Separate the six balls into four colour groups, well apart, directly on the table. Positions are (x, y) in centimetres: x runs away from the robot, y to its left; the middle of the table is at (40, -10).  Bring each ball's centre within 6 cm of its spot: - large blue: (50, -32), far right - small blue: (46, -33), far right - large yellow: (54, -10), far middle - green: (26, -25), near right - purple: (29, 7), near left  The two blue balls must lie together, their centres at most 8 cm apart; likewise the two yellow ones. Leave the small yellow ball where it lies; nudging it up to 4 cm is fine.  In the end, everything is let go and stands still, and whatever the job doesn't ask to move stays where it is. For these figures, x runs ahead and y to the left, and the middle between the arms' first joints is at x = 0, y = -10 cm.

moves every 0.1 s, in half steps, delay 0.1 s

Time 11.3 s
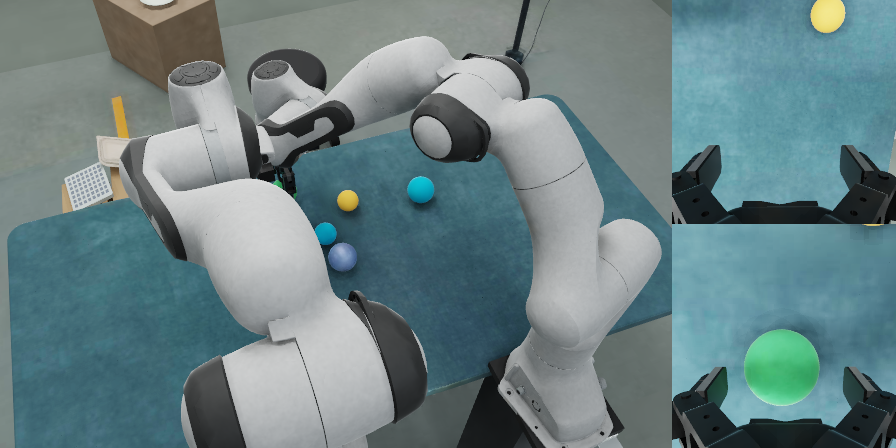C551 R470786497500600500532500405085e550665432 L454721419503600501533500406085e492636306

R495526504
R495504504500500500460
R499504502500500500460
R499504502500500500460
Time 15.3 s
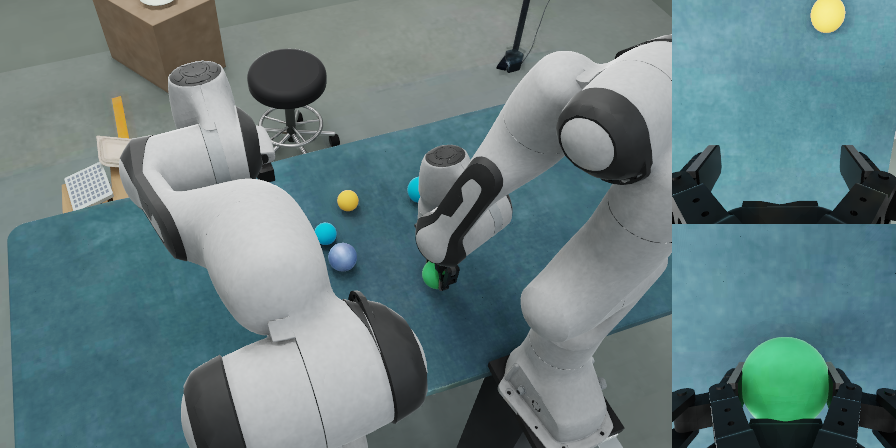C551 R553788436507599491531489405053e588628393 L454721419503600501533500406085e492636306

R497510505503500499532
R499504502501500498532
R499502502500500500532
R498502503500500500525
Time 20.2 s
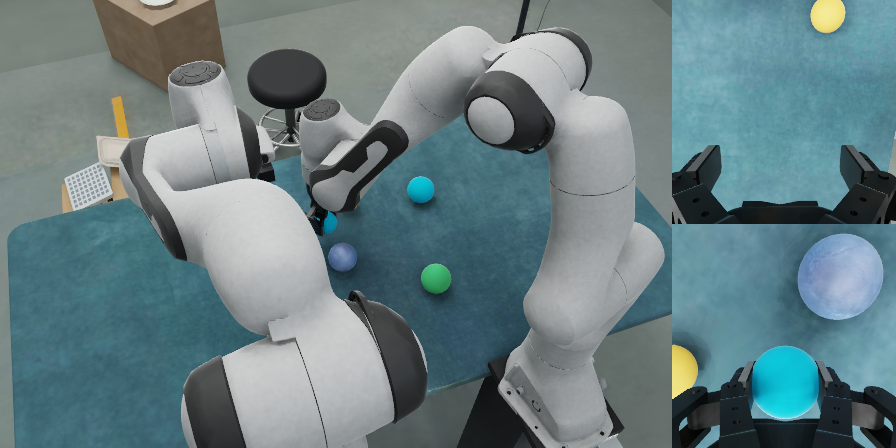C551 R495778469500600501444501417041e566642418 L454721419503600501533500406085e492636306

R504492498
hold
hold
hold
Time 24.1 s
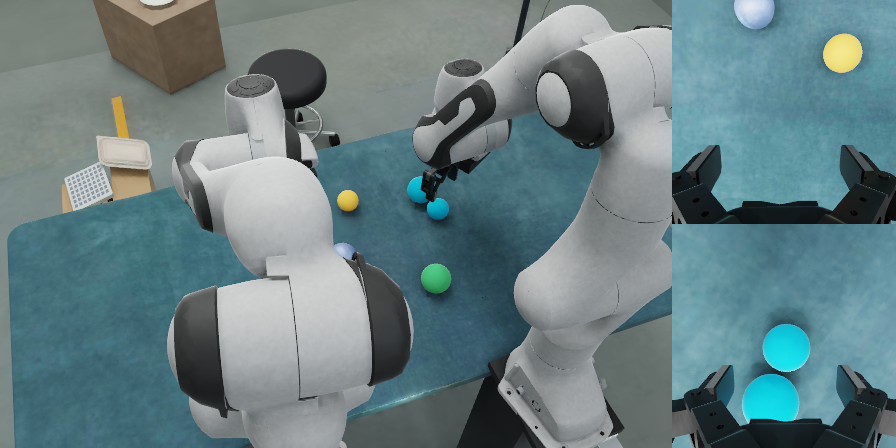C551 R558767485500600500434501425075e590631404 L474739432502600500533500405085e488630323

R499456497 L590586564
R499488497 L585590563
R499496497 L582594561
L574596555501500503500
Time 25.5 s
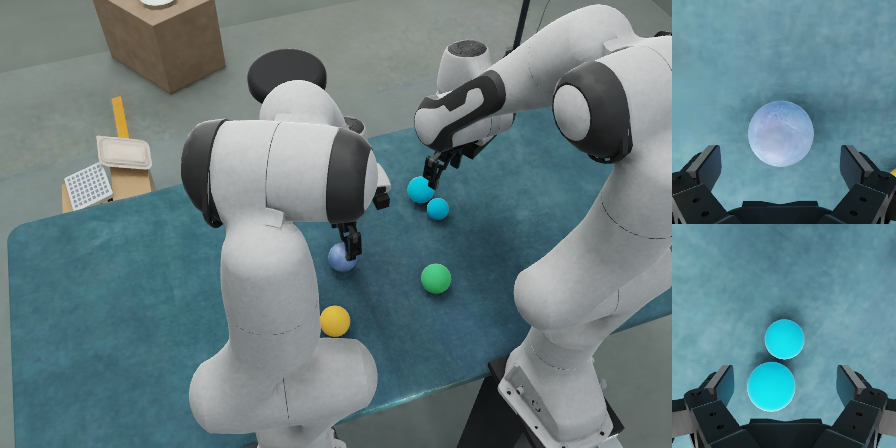C551 R558762485500600500434500425075e592629398 L502776451500600500533500405085e483633372

L500560500
L501574503
L499556504
L501530506
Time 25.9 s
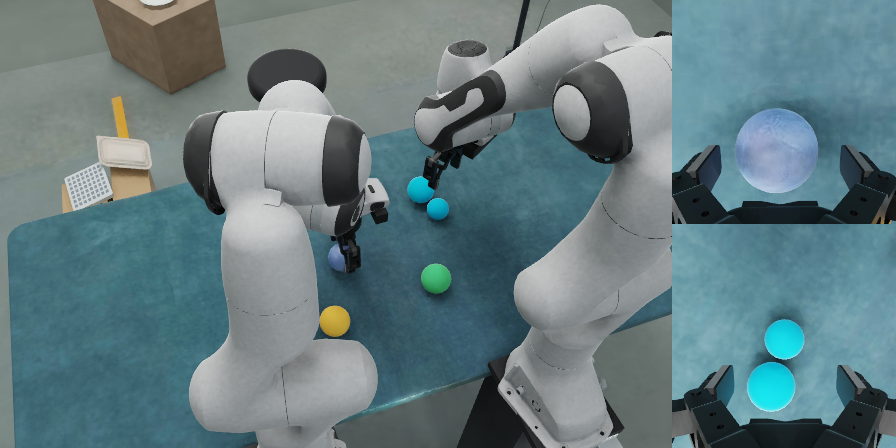C551 R558762485500600500434500425075e592629398 L502787450501600500533499405085e481637379

L499506504502502501460
L502502501500502500460
L502502501500500500460
L500502500500498500460
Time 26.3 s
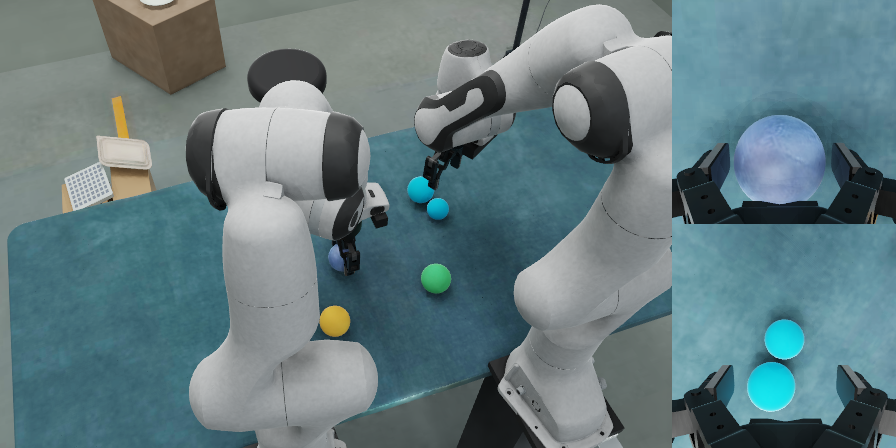C551 R558762485500600500434500425075e592629398 L502789451500600500532500405064e481638382

L500490500500500500460
L500476500500500500460
L498448496500500500460
L494432491498500499460
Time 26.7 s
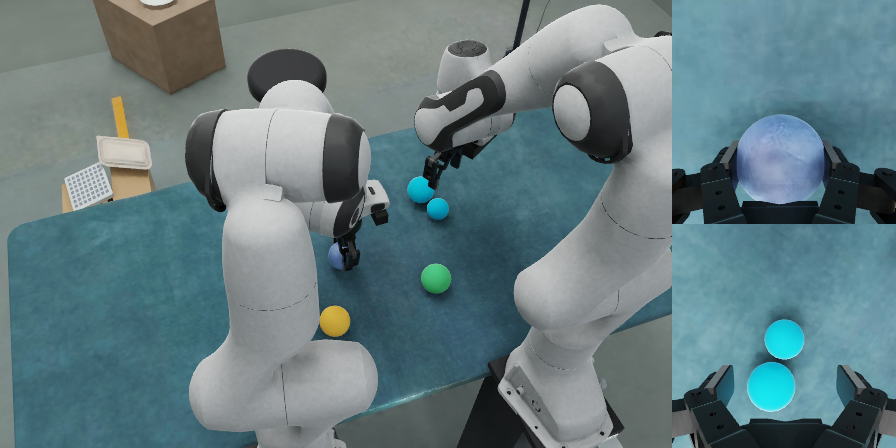C551 R558762485500600500434500425075e592629398 L502785451500600500532500405053e482636378

L490444486498500499460
L492464487
L498490492
hold
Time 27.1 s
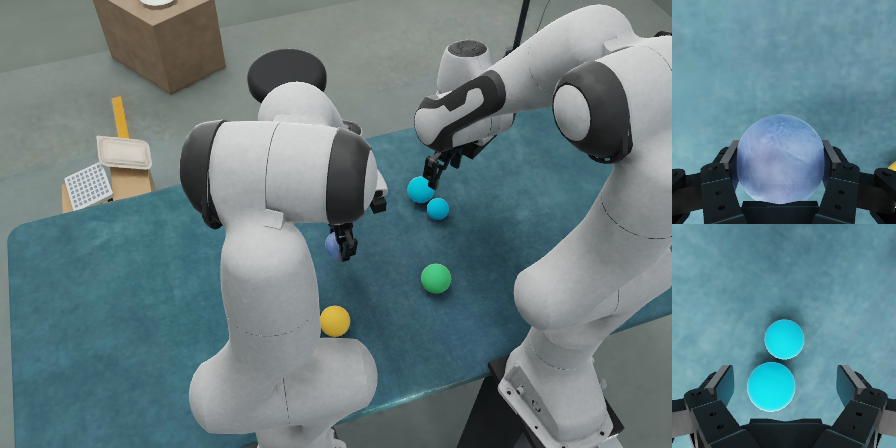C551 R558762485500600500434500425075e592629398 L501776449500600500532500405053e483632369

hold
hold
hold
L491492489
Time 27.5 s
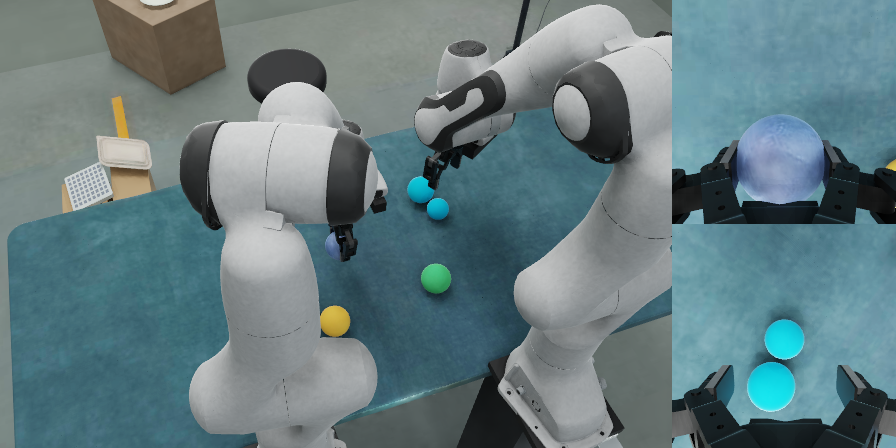C551 R558762485500600500434500425075e592629398 L501776449500600500532500405053e483632367

L483484479
L457482446
L440486421
L425498400
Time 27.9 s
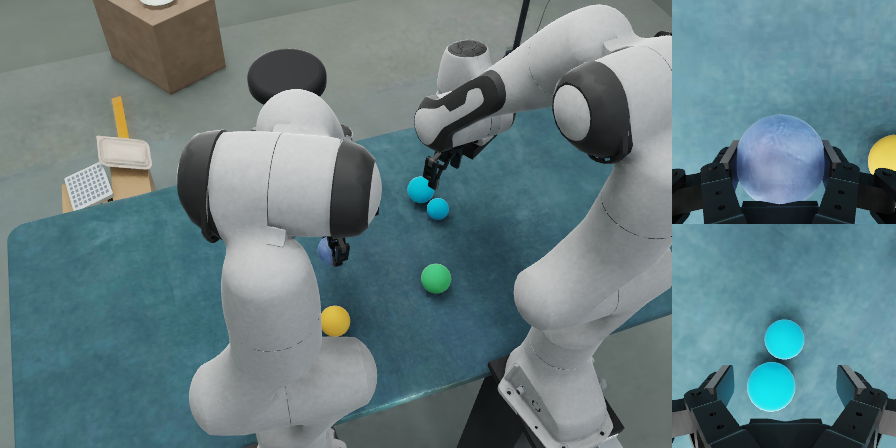C551 R558762485500600500434500425075e592629398 L495773442500600499532499405053e484630361

L424504402
L437536416
L445560431500500500490
L472570466
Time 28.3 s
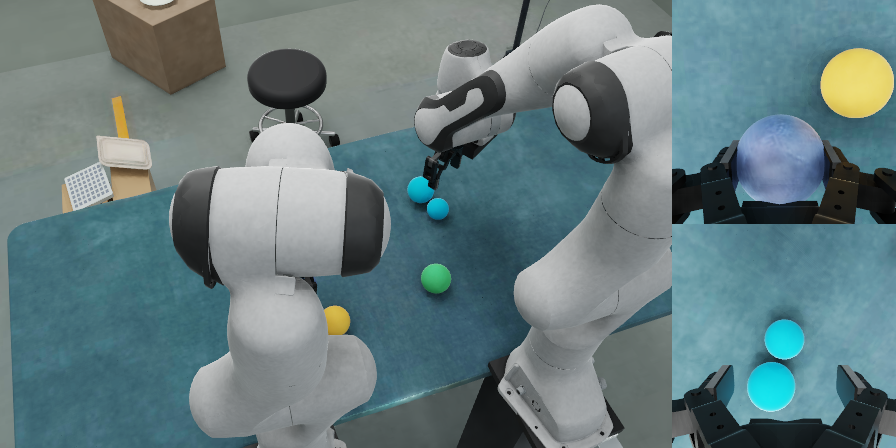C551 R558762485500600500434500425075e592629398 L480778422500600499532499405053e484628350

L488560492
L502536508
L501522503
L498508503500500500532
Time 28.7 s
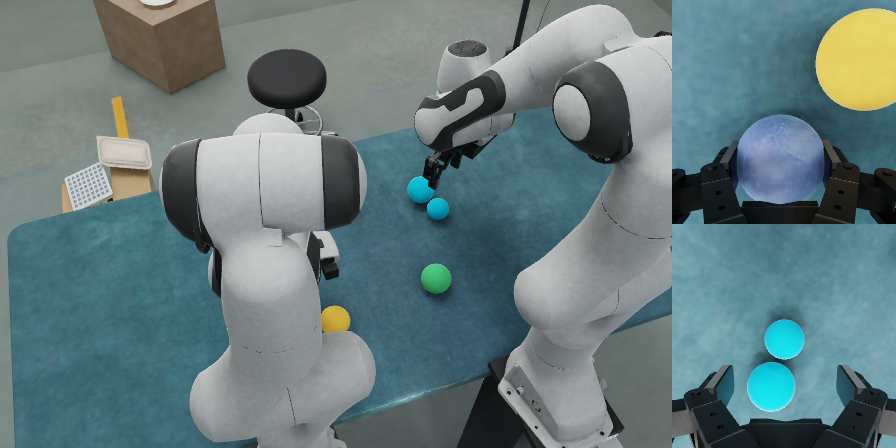C551 R558762485500600500434500425075e592629398 L478789419501600499532498405053e479630363

L499504502500500500532
L501502503500500500532
L499500502500500500525
L499500502500500500517
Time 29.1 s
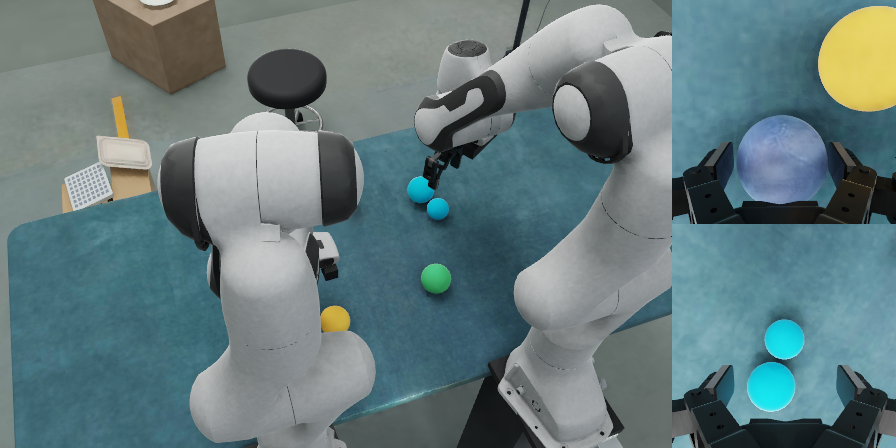C551 R558762485500600500434500425075e592629398 L478789419501600498532498405076e479630364

L499500502500500500509
hold
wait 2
L500482500
L500462500
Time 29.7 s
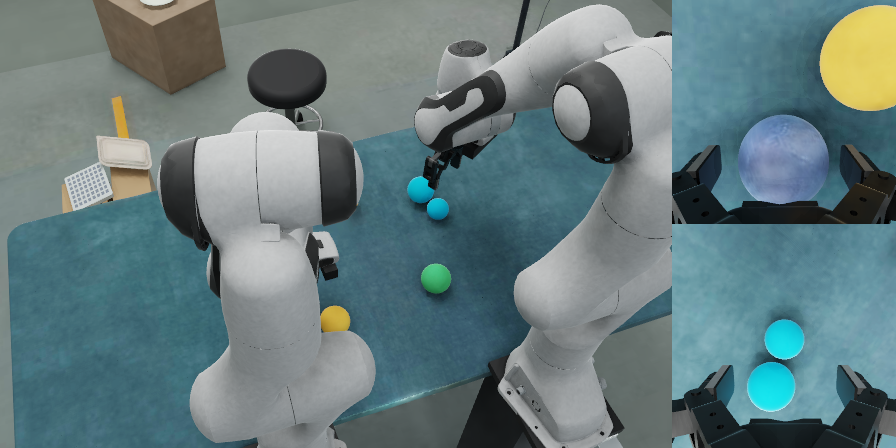C551 R558762485500600500434500425075e592629398 L477789419501600498532498405085e479630362

L517432492497500501500
L536420483
L576448470492500502500
L601482458489498502500
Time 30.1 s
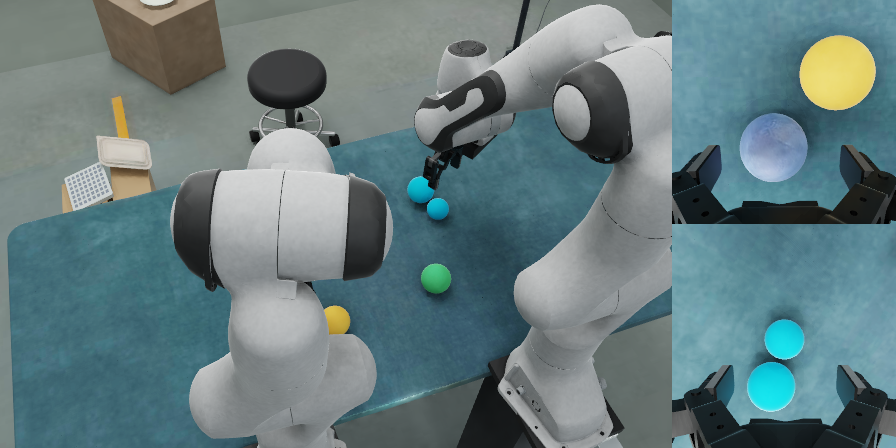C551 R558762485500600500434500425075e592629398 L485775417500600496532496405085e486627345

L589506466491498503500
L555502484
L513500495
L505500496
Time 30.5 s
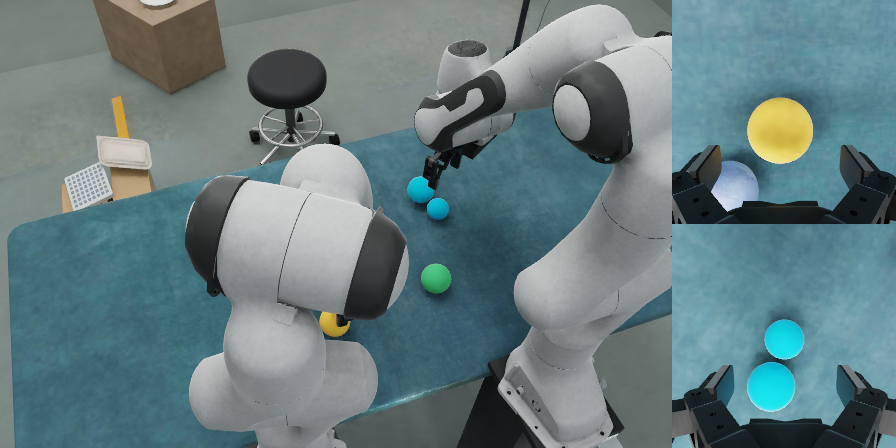C551 R558762485500600500434500425075e592629398 L498776412499600491532492406085e489627340

hold
hold
L499514497
L498530496499500502500
L497558498
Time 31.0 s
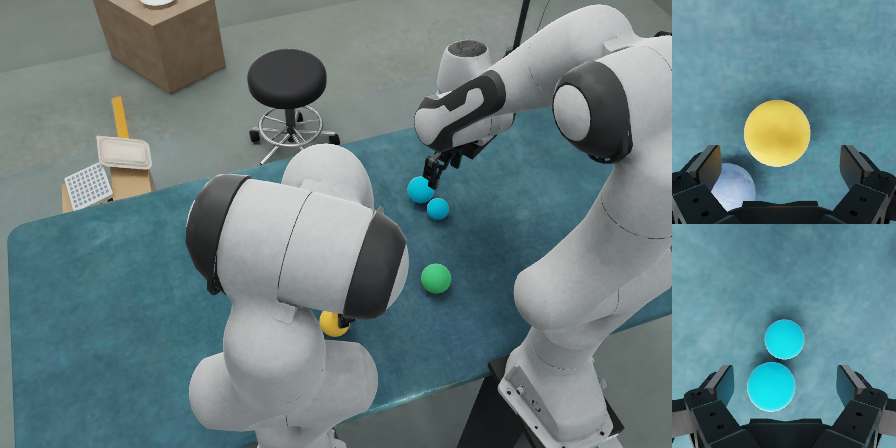C551 R558762485500600500434500425075e592629398 L498778411499600491532492406085e488628345

L498572503
L501554503
L501530503
L498506503502500501460
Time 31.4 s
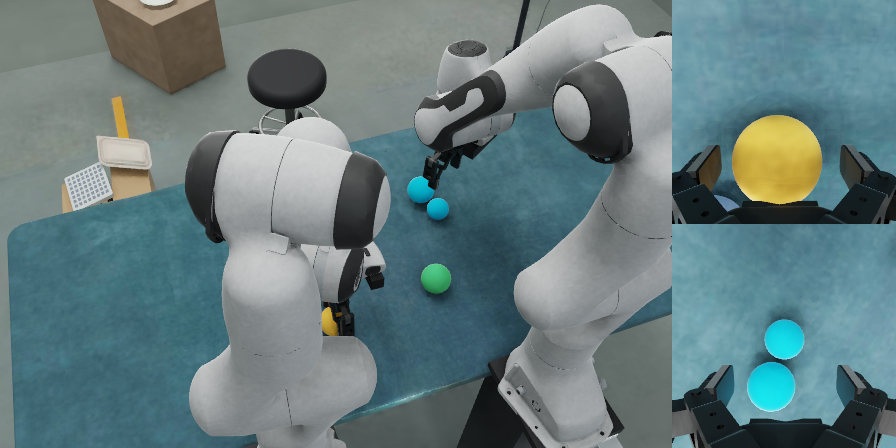C551 R558762485500600500434500425075e592629398 L498789411499600490532491406085e486630361

L499504502502500501460
L499502502500500500460
L499500502500500500460
L500486500500500500460
